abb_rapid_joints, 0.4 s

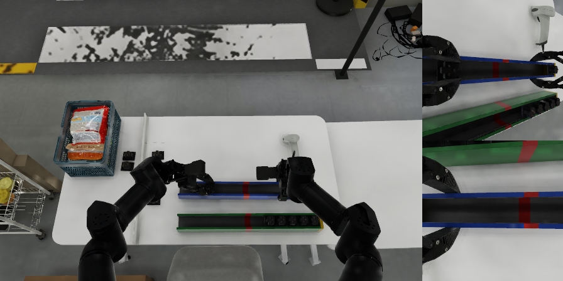R joints -51 -35 73 -66 14 32 63, 485 -279 39, 0 1 -100, 100 -5 0, 62. L joints -57 20 -83 -47 22 2 -50, 499 10 72, -2 -62 -79, -100 4 -1, 32. Camera 70 6 1362, 45 0 -90, -4 -100 -1
T_ROB_R: MoveAbsJ [-51.0,-34.9,73.1,-66.2,14.0,31.7,62.7], vmax, fine, tool0;
T_ROB_R: g_MoveTo 62.2;
T_ROB_L: MoveAbsJ [-57.2,20.0,-82.6,-47.0,21.6,2.1,-50.1], vmax, fine, tool0;
T_ROB_L: g_MoveTo 31.9;

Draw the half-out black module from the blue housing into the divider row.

T_ROB_R: g_MoveTo 20.8;
T_ROB_L: MoveAbsJ [-56.9,25.0,-82.2,-44.9,21.7,-4.1,-53.1], vmax, fine, tool0;
T_ROB_L: g_MoveTo 0.0;
